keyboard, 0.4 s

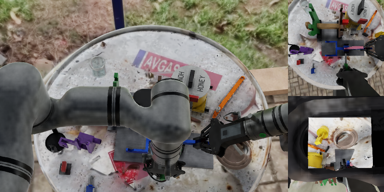R 131 785 333, -70 71 6, -8 0 -100, 8. L 44 780 253, 1 100 1, 100 -1 -9, 15. Camera 846, 0 86 51, 100 0 0

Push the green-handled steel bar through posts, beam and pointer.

R> x8 L> w12 x15
